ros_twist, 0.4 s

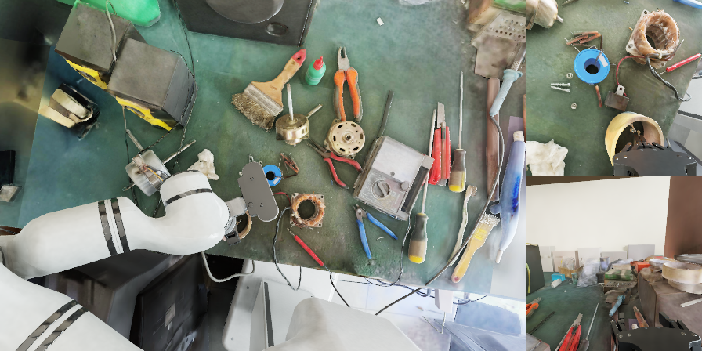R 421 -330 148, 93 24 -27, 25 -97 0, 64. L 138 271 34, -17 -12 -98, -77 -60 21, 3. Camera 235 240 692, 5 0 -100, 31 -95 2

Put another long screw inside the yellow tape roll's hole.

right_twist: {linear: {x: 0.000, y: 0.000, z: 0.000}, angular: {x: 0.00, y: 0.00, z: 0.00}}
right_gripper: {position: 0.064}
left_twist: {linear: {x: 0.001, y: -0.001, z: 0.005}, angular: {x: 0.00, y: 0.00, z: -0.01}}
left_gripper: {position: 0.019}
